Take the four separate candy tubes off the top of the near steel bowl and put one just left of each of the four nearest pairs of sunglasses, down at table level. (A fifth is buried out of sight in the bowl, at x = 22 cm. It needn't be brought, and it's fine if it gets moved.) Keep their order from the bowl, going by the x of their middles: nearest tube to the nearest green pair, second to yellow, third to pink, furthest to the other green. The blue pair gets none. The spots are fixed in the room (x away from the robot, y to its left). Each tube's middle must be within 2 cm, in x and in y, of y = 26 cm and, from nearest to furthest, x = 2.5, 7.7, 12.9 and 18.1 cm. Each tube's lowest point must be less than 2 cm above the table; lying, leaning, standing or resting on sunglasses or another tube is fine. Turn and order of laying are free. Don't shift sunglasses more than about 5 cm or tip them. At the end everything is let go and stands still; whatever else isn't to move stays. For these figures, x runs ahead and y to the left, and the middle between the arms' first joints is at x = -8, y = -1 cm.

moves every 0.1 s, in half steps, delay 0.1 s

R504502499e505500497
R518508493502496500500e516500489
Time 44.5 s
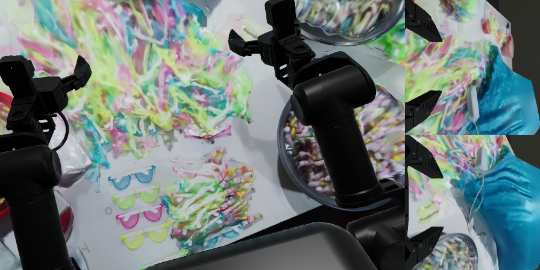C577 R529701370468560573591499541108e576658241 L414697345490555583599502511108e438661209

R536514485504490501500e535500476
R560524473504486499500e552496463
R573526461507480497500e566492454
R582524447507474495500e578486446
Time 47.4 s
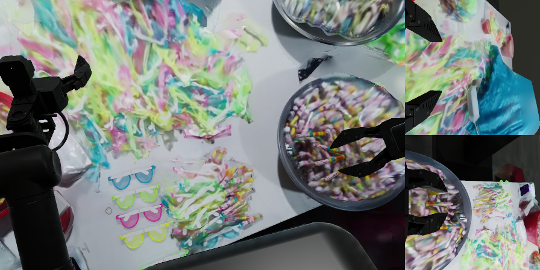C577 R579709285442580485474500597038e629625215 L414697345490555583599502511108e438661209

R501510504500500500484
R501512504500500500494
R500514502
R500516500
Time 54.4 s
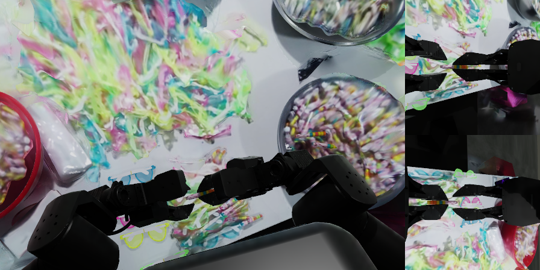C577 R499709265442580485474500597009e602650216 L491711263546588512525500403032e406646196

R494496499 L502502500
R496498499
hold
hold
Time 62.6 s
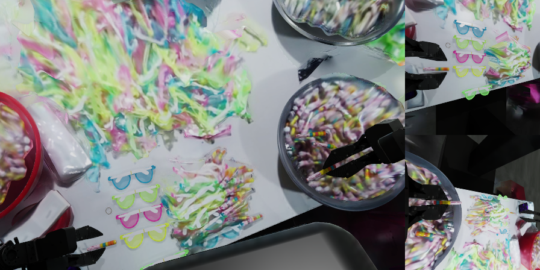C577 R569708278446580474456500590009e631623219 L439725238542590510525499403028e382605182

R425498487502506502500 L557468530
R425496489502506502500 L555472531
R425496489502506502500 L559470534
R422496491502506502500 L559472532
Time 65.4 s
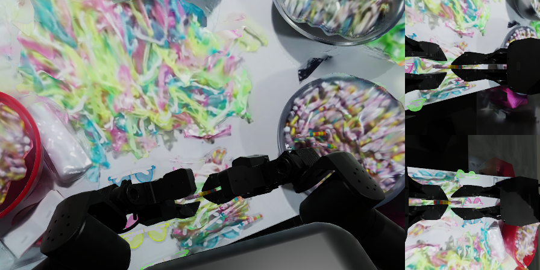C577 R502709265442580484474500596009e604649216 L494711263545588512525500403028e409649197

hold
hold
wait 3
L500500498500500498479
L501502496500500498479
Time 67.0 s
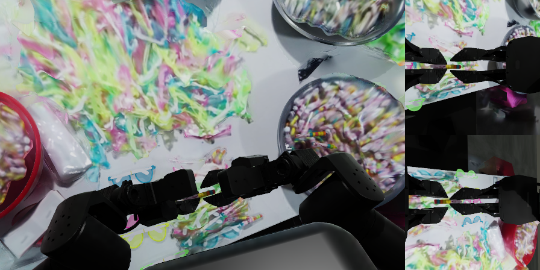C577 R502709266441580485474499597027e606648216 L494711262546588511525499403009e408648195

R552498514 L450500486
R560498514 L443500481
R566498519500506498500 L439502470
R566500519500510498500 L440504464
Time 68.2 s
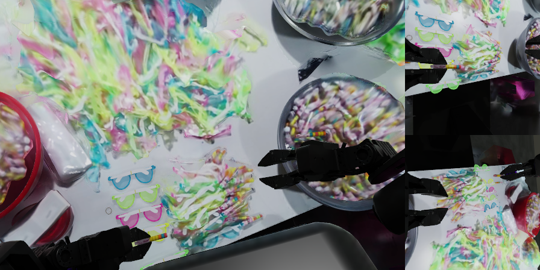C577 R538707278440580498495499600028e618634204 L464716236545589512525500403009e385612178

R563502521500518500500 L448522451
R565504521500518500500 L444526454
R567504521498518500500 L441530460
R567504521498516498500 L439534466497500504500
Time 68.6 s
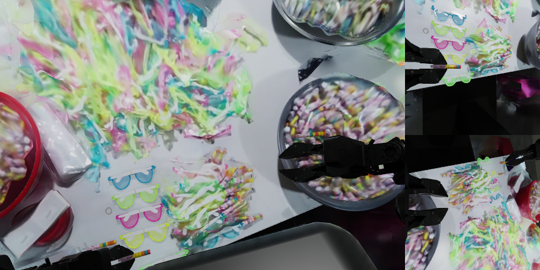C577 R550707283439579505507499600028e619631199 L454720228544589512525501403009e380600184

R567504521500516498500 L438538472
R566504519500516500500 L439540480
R566506519498516500500 L438546484
R566508519498514500500 L444548483
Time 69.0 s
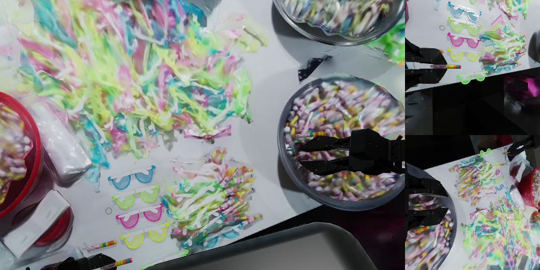C577 R563707287441580511517499599028e619630197 L442728223543590510524500403009e380599185

R564510517500512500500 L460544488
R558510514500510500500 L470538496
R543508508498508500500 L481526504
R533508507 L488518508
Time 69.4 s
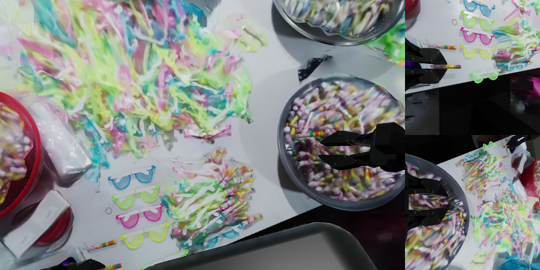C577 R573709290441580515523500597028e619629197 L436736220543590510525499403009e383605179

R529508508 L495516507
R527506507 L497514506
R523504507 L497512504
R514504503 L499506504
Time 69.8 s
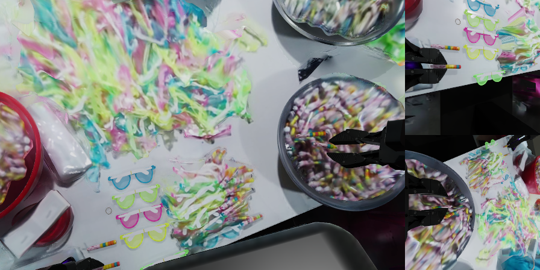C577 R577710291441580515524500597028e619629197 L435739220543590510525499403009e384608177

R512504502 L501504504
R514504503 L501506504
R518504503 L502508502
R518504503 L502508502
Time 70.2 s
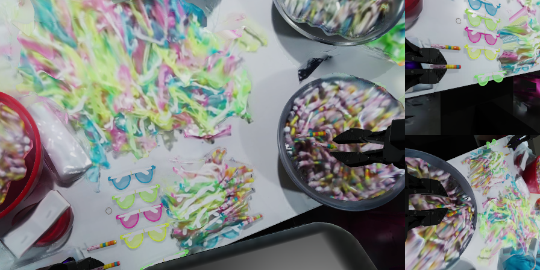C577 R580711292441580515524500597028e620629198 L435740220543590510525499403009e385610175

R512502502 L501506504
R506502501 L501502504
hold
hold
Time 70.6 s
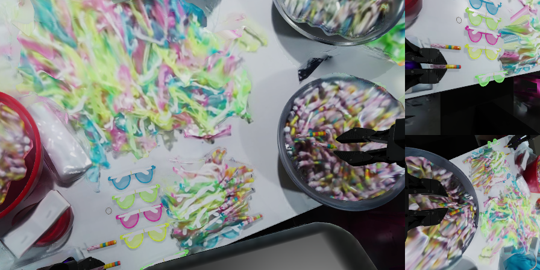C577 R582711293441580515524500597028e621629200 L435741221543590510525499403009e386611175

hold
R503510507500490500500 L502500502502500500520
R504518513500484500500 L500498502502500500520
R505516515500486498500 L502498500500500500516
R501516506500490500500 L502498500500500500506
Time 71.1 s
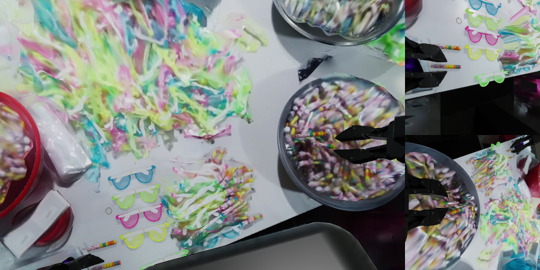C577 R582713295441580510517499599028e622630204 L435741221543590511525500403027e386611175

R500516502500492500500
R500518498
R500512500500496500500
R500514500
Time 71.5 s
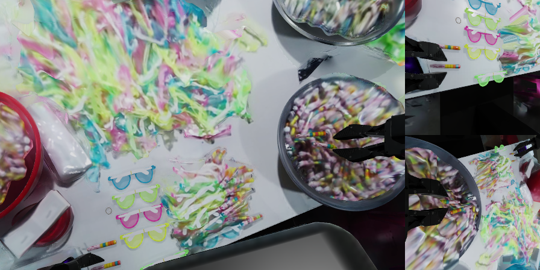C577 R582715295440580508513499599028e623631207 L435741221543590511525500403028e386611175

R500514500
R500512498
R500506500500500500479
R500504500500500500479
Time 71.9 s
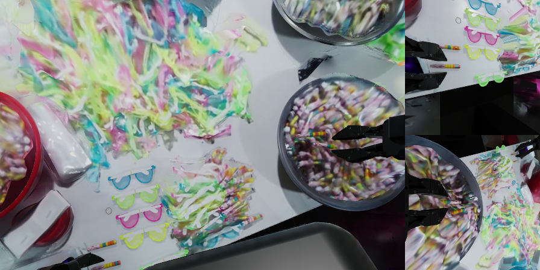C577 R582717295440580508512499599025e623632208 L435741221543590511525500403028e386611175

R500504498500500498485
R501504496
R501504496
R501504496
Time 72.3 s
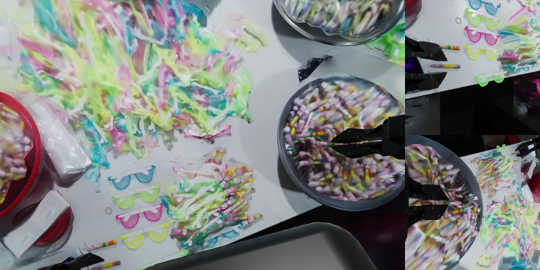C577 R582717295440580508512499599009e623631208 L435741221543590511525500403028e385610175

R500502498
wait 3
R498480498 L502482502
R496460497 L502462502
R478446496 L514450513
R461446492502498502500 L525448517
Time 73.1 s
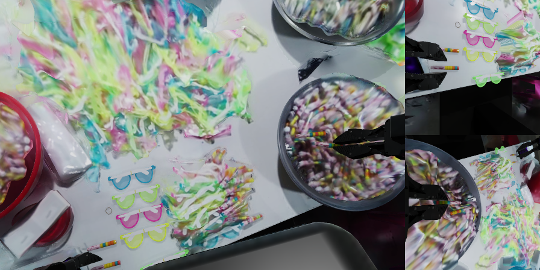C577 R581712294441581508512500599010e623630206 L435735222542590511526500403028e382604180

R442462485502492502500 L537450528
R436478483502490502500 L541458532
R430490480502490502500 L545462539
R428496482502490502500 L544464543
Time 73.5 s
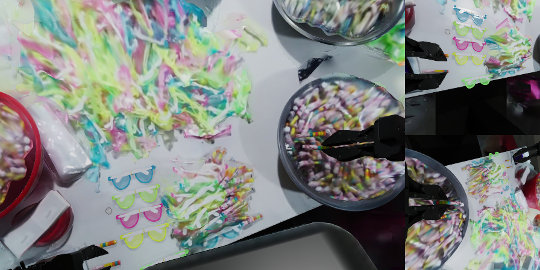C577 R570708290440580505507499600010e623629204 L442726228542590510525499403028e380600184

R427498479500488502500 L546466546503500496500
R426496481502488500500 L548468548
R428494484502486500500 L546472548
R426494483502486502500 L549472550
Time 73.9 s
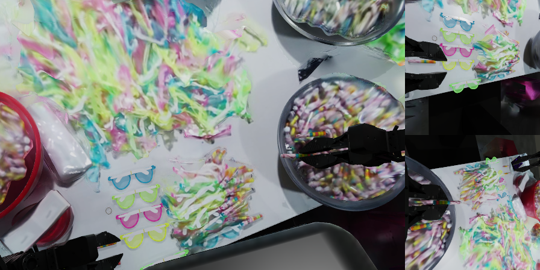C577 R556708286440580499499500600010e622631205 L451721236543590510525499403028e383606181

R428496484502486502500 L549474552503500496500
R426496481502486502500 L549476550
R428496484502484502500 L547478550
R428494484502484502500 L552478549
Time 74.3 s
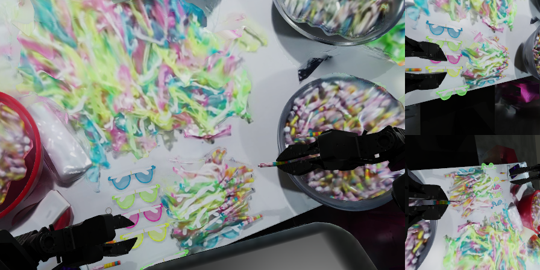C577 R542709281440580494490500599010e620634209 L460716245544589511525499403028e388619178

R428494484502486500500 L554482549
R426494481502486502500 L554484549501500496500
R424494481502488502500 L554486547
R428496484502488502500 L552488545
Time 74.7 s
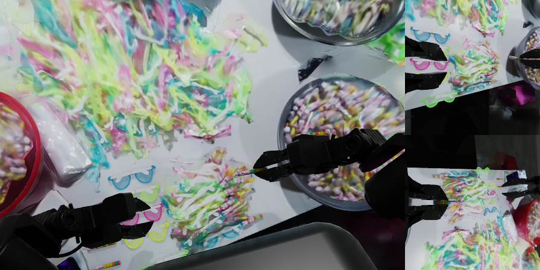C577 R529710277442581489481500598010e617639214 L470713255545589511526499403028e395632182

R424494481502488502500 L557490542
R426494483500490502500 L557490540
R424492483499492504500 L559492534
R433492487 L554494527
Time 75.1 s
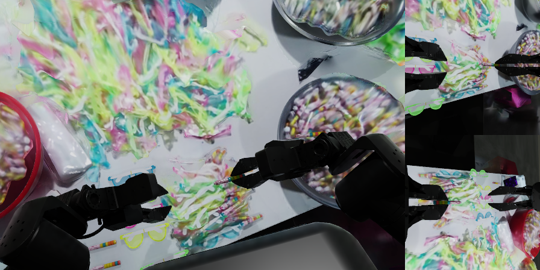C577 R516710273442580485475500597010e612644218 L480712263545589512526500403028e402642189

R451494490 L540498516
R461494492 L532500512
R464494495 L529500510
R466492495 L527498507
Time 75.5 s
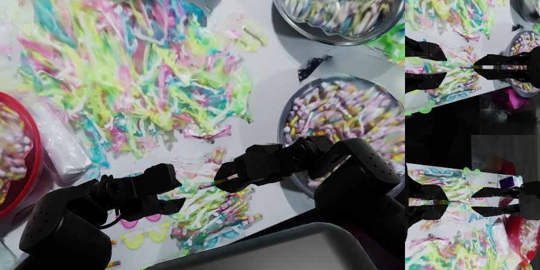C577 R509710271442580485474500597010e608647219 L487711265545589512526500403028e406646195

R472492497 L521500506
R480494498 L514502503
R484494499 L512502502
R484496501 L514502503
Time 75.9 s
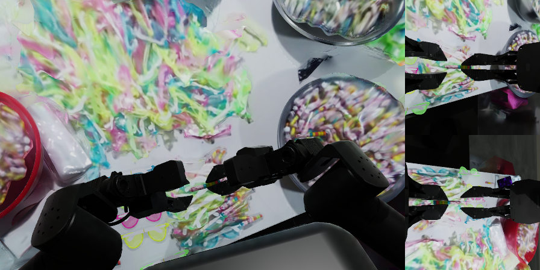C577 R504709270442580485474500597010e605649219 L490711267545589511525500403028e409649198

R482496500 L516500503
R482496499 L516500503
R484496499 L514500503
R490496500 L510500500
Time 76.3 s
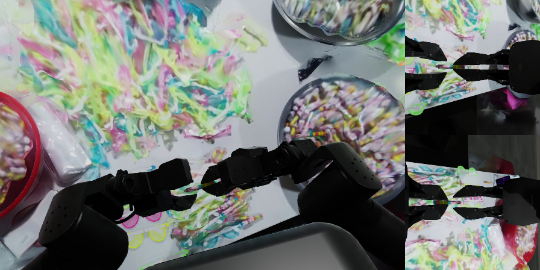C577 R501709270442580485474500597010e604650220 L493711267545588512526500403028e410650199

R495496503 L504502499
hold
hold
hold
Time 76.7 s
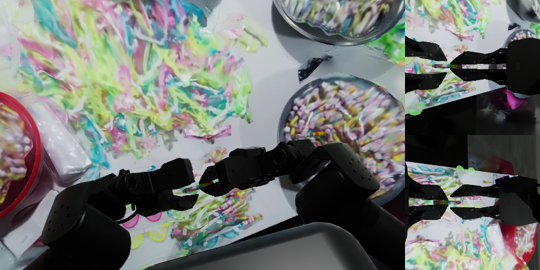C577 R501709270442580485474499597010e603650220 L493711267545589511526499403028e410650200

hold
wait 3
L500498502500500498479
L499498504500500498479
L497500504500500500485
